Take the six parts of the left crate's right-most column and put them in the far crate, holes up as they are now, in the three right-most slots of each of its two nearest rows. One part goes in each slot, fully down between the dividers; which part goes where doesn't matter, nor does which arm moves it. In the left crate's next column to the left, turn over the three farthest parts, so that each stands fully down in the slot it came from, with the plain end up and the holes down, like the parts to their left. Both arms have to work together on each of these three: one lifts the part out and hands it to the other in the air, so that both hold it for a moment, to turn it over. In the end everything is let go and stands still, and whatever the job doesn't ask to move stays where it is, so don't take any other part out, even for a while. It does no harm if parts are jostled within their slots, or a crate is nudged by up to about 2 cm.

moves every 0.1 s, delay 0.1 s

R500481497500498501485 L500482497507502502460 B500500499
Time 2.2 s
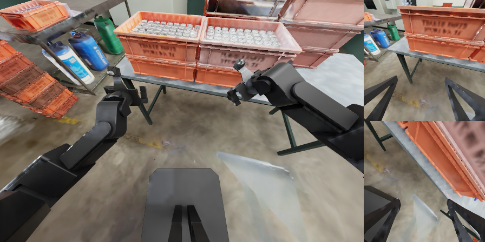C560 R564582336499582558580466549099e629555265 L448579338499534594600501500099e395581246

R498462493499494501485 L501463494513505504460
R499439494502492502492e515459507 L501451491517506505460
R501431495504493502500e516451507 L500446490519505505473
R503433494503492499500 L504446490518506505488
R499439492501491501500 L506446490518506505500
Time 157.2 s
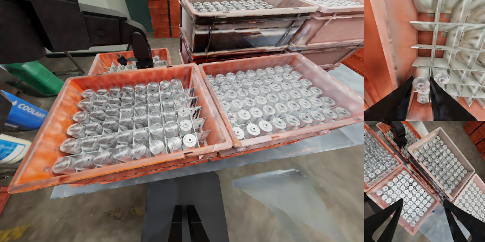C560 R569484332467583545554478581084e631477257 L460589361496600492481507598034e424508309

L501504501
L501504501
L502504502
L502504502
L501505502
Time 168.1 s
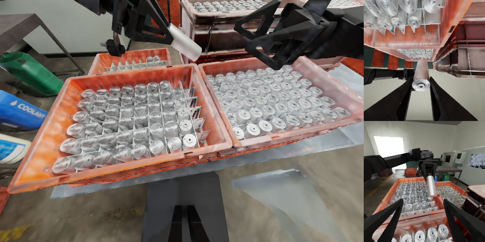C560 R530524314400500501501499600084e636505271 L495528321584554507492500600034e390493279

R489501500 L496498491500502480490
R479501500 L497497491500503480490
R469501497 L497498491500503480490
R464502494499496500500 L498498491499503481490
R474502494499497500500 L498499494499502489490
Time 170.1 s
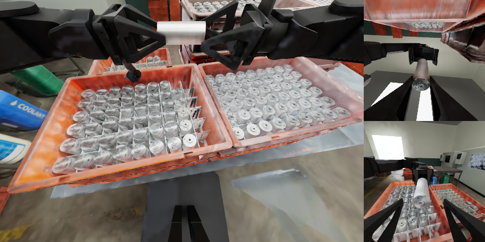C560 R510525315400500502502498600084e626505285 L493525314600500500500499600034e382511275

R496501498
R498501499
hold
hold
hold
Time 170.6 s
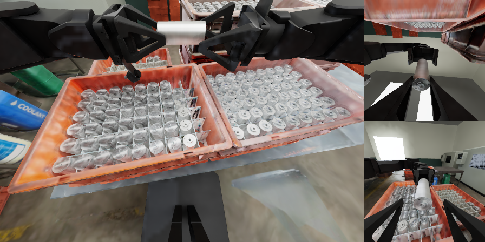C560 R509525314400500500500499600084e625505286 L493525314600500500500499600034e382511275

hold
hold
R499498500500500499466
R499496500500501500466
R500495499500500500479
R500496498
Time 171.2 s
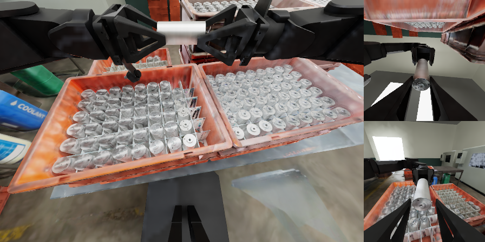C560 R508525314400500501501500600049e625506286 L493525314600500500500499600034e382511275

R500497499501500500471
R500498500501500500469
R500498499502500500481
R500498500502500500485
R500499499501500500485
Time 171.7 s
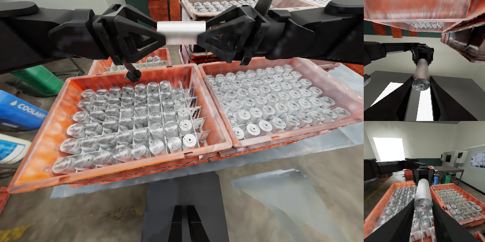C560 R508525314400500501501501600034e625506286 L493525314600500500500499600034e382511275

R500499499501500500485
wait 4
L501501500499500500540
L501500500499500500540
L490502500500501501540
R501499502 L480502500500501501521
R501499502 L467501507500497500508
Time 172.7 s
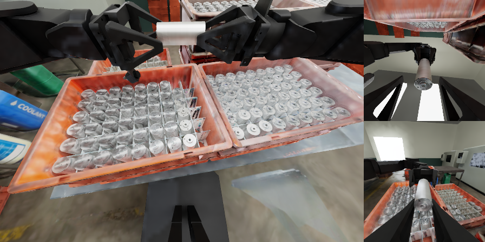C560 R508525313400500500500500600034e625505286 L492524312600500497503499600078e381511274

R501500502 L460500511500496500500
R501500502 L465501510500496501500
R499502504501500494490 L466501511500496501500
R497504506502500487490 L463501508
R495501506502500488490 L465501510500497500500
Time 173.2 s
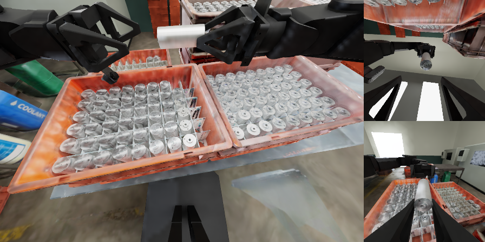C560 R508526313400507500500499600034e624504286 L476525311600500496504500600082e375511264

R493502507502500487490 L465500511500496500500
R493506508502500483490 L464500509
R492505510503499481490 L474500510501496501500
R491503511503499481490 L487500511501496501500
R492504511504500481490 L497500505
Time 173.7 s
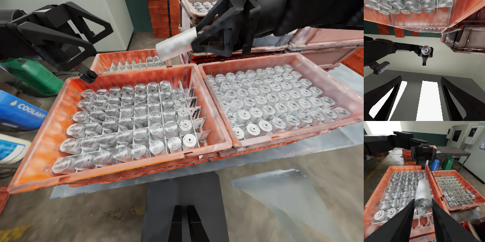C560 R506528315407536500497494600034e619493287 L463525312600500499501500600082e372511256

R492504510504500482490e480480509 L498500504
R492504510503500482490e478481509 L498500504
R491503511503500482490 L498500504
R491501511504500481490 L499500503
R492502511504500481490 L499500502
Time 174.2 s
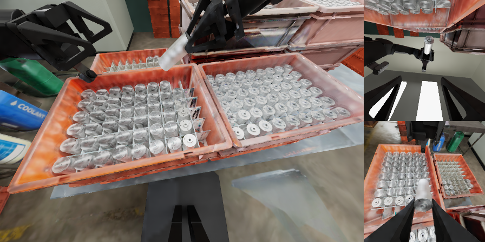C560 R503531318425566501493490599034e608482291 L462525313600500499501500600082e372511256

R492504512503500481490
R492504512503500481490
R492504512504500481490
R493504511504500481490e466485507
R493505511503501481490e465487507
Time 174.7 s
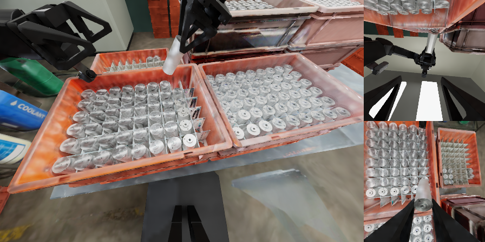C560 R500533322453588506487487598034e592470294 L462525314600500500500500600082e372511256

R492506509503500482490
R493506509504500482490
R495508508504500482490
R497511507502501489490
R497511505500501497490
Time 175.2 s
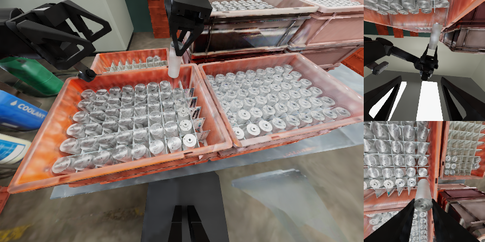C560 R498537324482598511481486597034e577464295 L462524314600500500500499600082e372511256

R500510504
R501512504
R502513504
R501515502
R501516501
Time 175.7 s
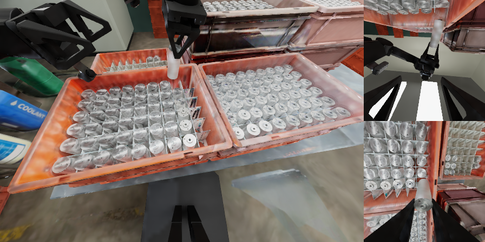C560 R497539325482598512482485597034e574465296 L462524314600500500500499600082e372511256

R501513500e502512509
R501510500e502511507
R500508498
R500504499
R500504499
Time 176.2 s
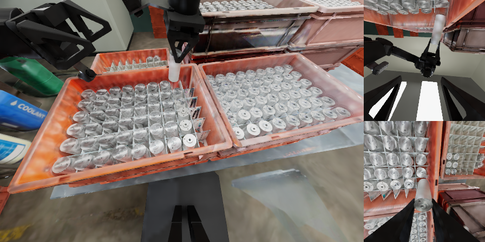C560 R497542325483598512482485597034e574467298 L462524314600500500500499600082e372511256

R500504499
R501505499
R501504500
hold
hold
hold
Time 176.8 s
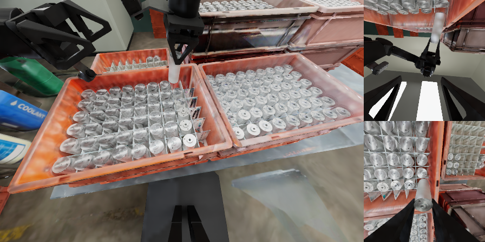C560 R497543325483598511482486597034e574468299 L462524314600500500500499600082e372511256

R502501500
R504501500
R505502500
R506503501
R504506501
R503508500
R503507500
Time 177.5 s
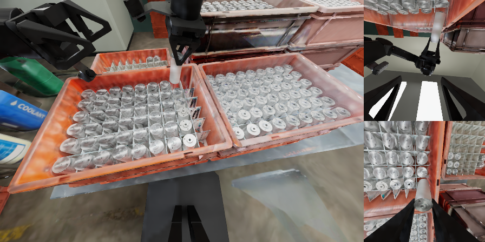C560 R498544325483598511482486597034e575468299 L462524314600500500500499600082e372511256

R503508500
R503509501
R503508500
R503509500
R503509501
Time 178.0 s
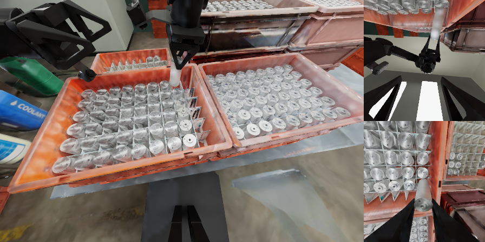C560 R498546325483598511481486597034e575470300 L462524314600500500500499600082e372511256

R503508500
R504507499e504507504
R505505499e506507503
R505505497
R505503497
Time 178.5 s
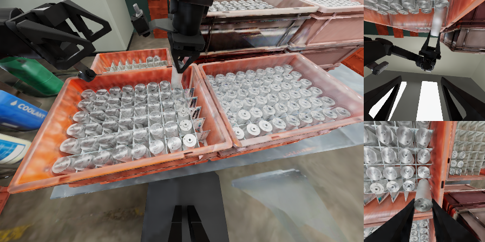C560 R499549325483598511482486597034e576472301 L462524314600500500500499600082e372511256

R504503497
R505504498
R502505500499501499490
R500507501498501498490
R498509502498500497490
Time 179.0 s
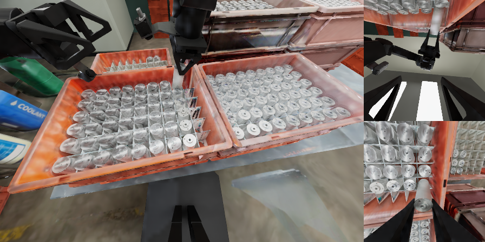C560 R500550324483598511482486597034e577473301 L462524314600500500500499600082e372511256

R496510503497500496490
R494510503497500495490
R495508503498501497490
R496508502498501497490e491507506
R497508502497501496490e491508507
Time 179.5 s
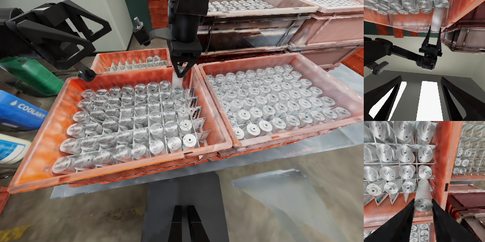C560 R499553325488599509481489598034e573474303 L462524314600500500500499600082e372511256

R496509502497501496490
R495508501497500496490
R496508501497500496490
R496509501497500496490
R496510501497500496490
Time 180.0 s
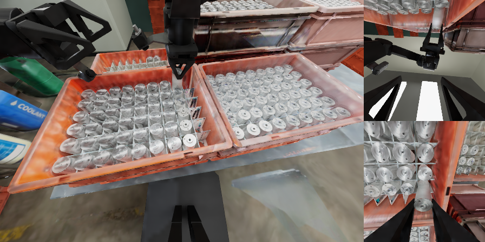C560 R498555325493600505481493598034e570476305 L462524314600500500500499600082e372511256

R496510501497500496490
R496510501498501497490
R497510501
R498509500
R498509500
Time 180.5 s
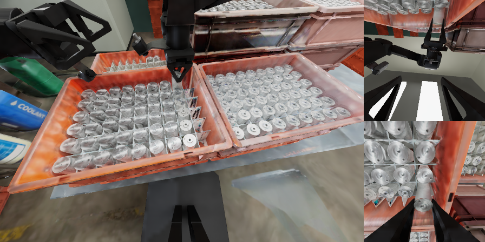C560 R498559326497600503481497598034e567478306 L462524314600500500500499600082e372511256

R498510499e497510505
R498511499e497511505
R498510499
R498507499
R498508500
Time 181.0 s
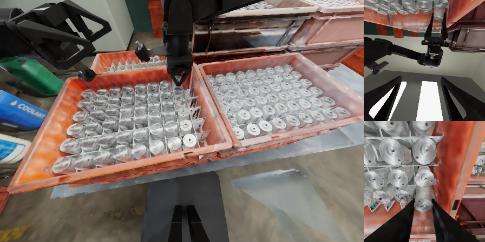C560 R498562326497600502482497598034e567481308 L462524314600500500500499600082e372511256

R499509500
R499510500
R498509500
R498509500
R498506500
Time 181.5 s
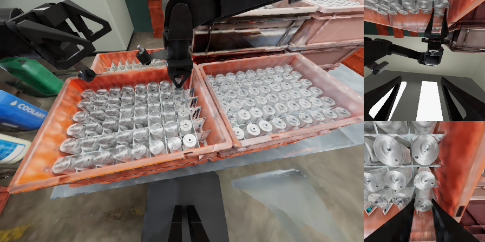C560 R497565326497600502481498598034e567483309 L462524314600500500500499600082e372511256

R498504500e497505503
R498503500e497505502
R498504500
R498502500
R498501500
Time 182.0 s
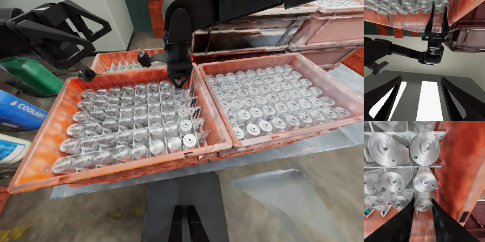C560 R497566326497600502482498598034e567484309 L462524314600500500500499600082e372511256

R498501500
hold
hold
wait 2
R501501500499500500514
R501500499499500500505
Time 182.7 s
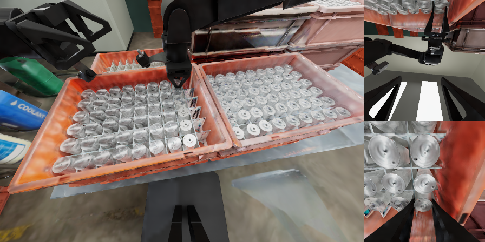C560 R497566326498600502481498598034e566484309 L462524314600500500500499600082e372511256

R500499500
R500498500
R511495502
R521492504500499499500
R525493495
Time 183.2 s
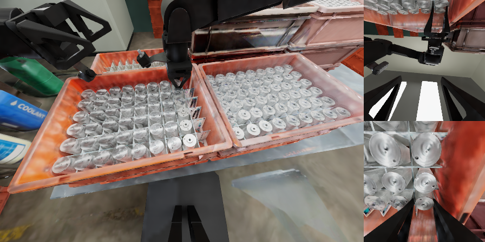C560 R498566326498600501480498598039e567484309 L462524314600500500500499600082e372511256

R524493485499501499500
R517495471
R512497468
R510498477
R506499488
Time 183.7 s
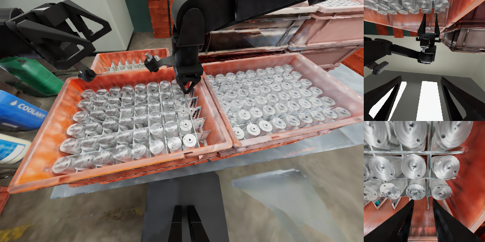C560 R504565319500600501480499598039e573482307 L462524314600500500500499600082e372511256

R503501498
R501502499
R500503499
R497502498
R494501496
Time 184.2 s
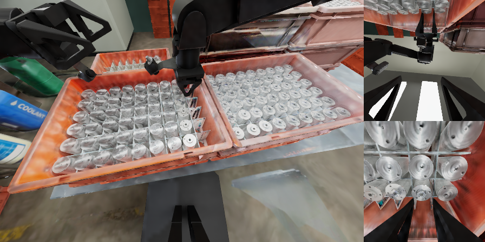C560 R504565317499600501480499598039e573482307 L462524314600500500500499600082e372511256

R490501495
R489501495
R491501497
R493501497
R493500497
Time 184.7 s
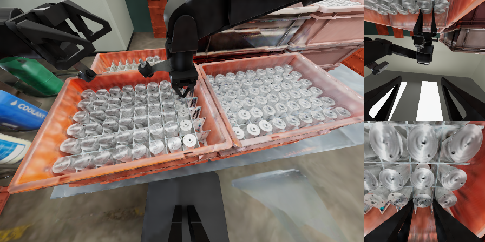C560 R501566316500600501479499598039e569482308 L462524314600500500500499600082e372511256

R492500497
R492500497
R493500497
R494501497
R496501497
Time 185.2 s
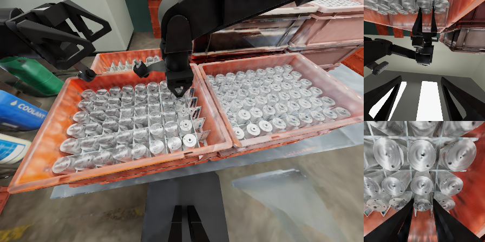C560 R498566316500600502480499598039e567482308 L462524314600500500500499600082e372511256

R497501497
R498500498
R498500498
R498500498
R499500498
hold
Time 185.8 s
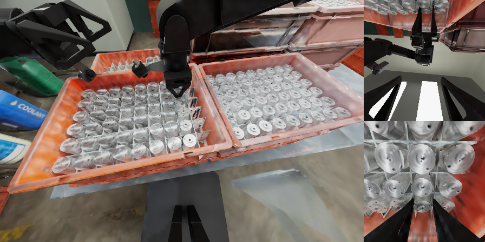C560 R497566316500600501480499598039e566482308 L462524314600500500500499600082e372511256

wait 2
R502501499
R504501500
R503501500500500500479
R503501500500500499479
R503500500500500499485
R502500500500500500485
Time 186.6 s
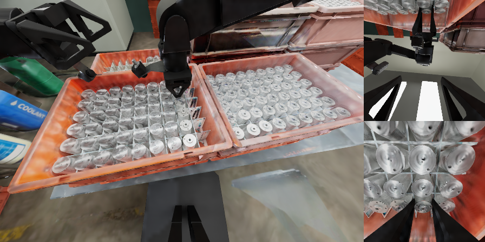C560 R497566315500600501480499598034e566482308 L462524314600500500500499600082e372511256

R502494500500500500485
R502487500
R501473501
R501461502
R500456502
R500457503
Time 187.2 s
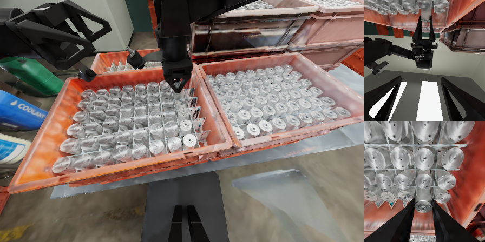C560 R497558315501600499480502598034e567478306 L462524314600500500500499600082e372511256

R501458503e503468480
R501454503e502465476
R503467504
R501482505502502509490
R500486505500503517490
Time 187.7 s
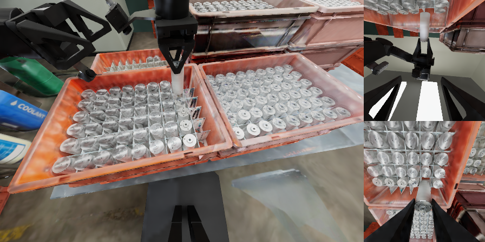C560 R496542314499600498479501598034e569467299 L462524314600500500500499600082e372511256

R505483504499504520490e542506494
R507488502499503520490
R506490499499502519490
R506489497498502520490
R507489499499502520490
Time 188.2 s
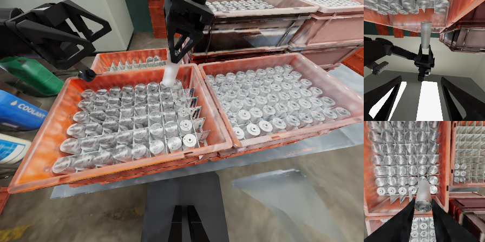C560 R496536315465594497484498599034e585471298 L462524314600500500500499600082e372511256

R508489499499502520490
R509490498499502520490
R510490497499502520490
R511490497499502519490
R511490497499502519490
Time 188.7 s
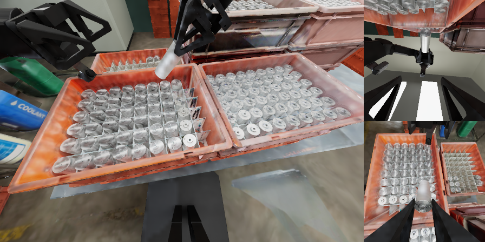C560 R498531315434575496489496599034e602482296 L462524314600500500500499600082e372511256

R511491497499502520490e534533491
R511493497498503520490e533535491
R512494497498503520490 L512501500
R512493496499502520490 L524501500
R513492497499502520490 L535501495
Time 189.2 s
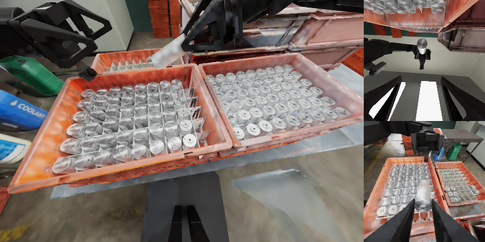C560 R501528315412547497495497600034e615496292 L463524316600500503497499600082e373511257

R513494497499502519490 L540501491500504500500
R513494497499503519490 L539501491499503499500
R512494496499502519490 L537502491499503500500
R509496496500501511490 L525503490499504500500
R508497497500501509490 L522503491499504500500
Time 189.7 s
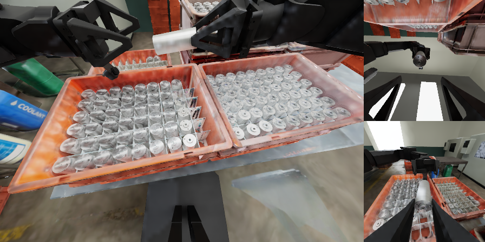C560 R506526315401516499499500600034e624508288 L479524316600500503497498600082e376511265

R507493497501501512490 L521503495
R509495497500502511490 L523503493
R508499497499502507490 L518503492499503500500
R505495496501500504490e506509494 L514504494
R503496497e504506496 L513504494
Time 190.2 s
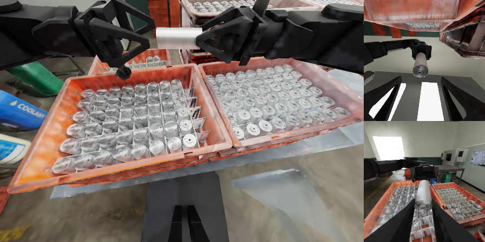C560 R508525314400501501501502600034e626514286 L487524316600500502498498600082e379511271

R502497499 L513504493
R502497499 L511504493
R502496499 L511504494
R502497499 L511504495
R502498499 L510504494
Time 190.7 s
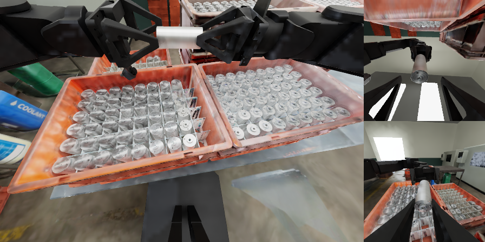C560 R508525314400501500500501600034e626516286 L491524316600500502498497600082e381511273

L507504495
L504504495
L503504495
L503504495
L503504495
L502503496
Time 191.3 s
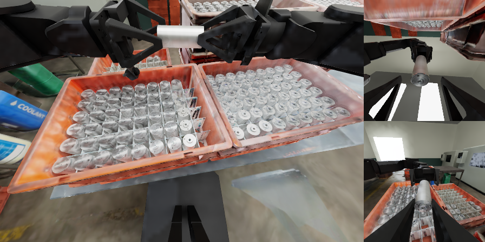C560 R509525314400500501501500600034e627516285 L492524315600500501499498600082e381511274

L501503498
L501503499
L501503499
L500503499
L500502500
hold
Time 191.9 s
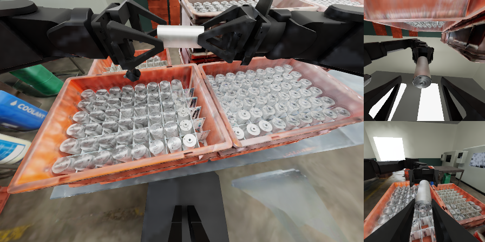C560 R509525314400500501501500600034e627516285 L493524314600500500500498600082e382511275

hold
hold
L501501501500500500460
L502502502500500500460
L501501502500500500460
L500501503500499500469
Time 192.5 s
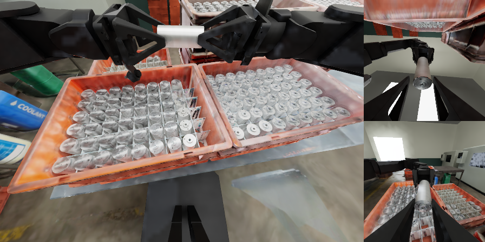C560 R509525314400500500500500600034e627516285 L493525314600500500500499600042e382511275

L499501502500499500484
L499501501500500500484
L499501502500499500484
L499501502
hold
L499501502
L499501502
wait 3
R500500500500500500540
R500500500500500500540
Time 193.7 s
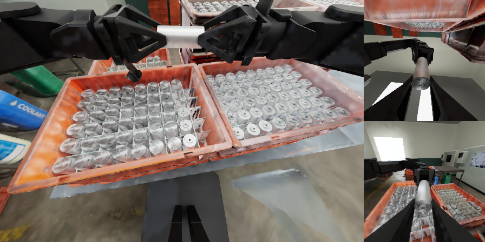C560 R509525314400500500500500600037e627515285 L494525314600500500500499600034e382511275

R507501500500500499540
R514502500500500499522 L500495499
R526501502499502500509 L500496499
R534501503 L500496500
R534501504 L502499500501499507490
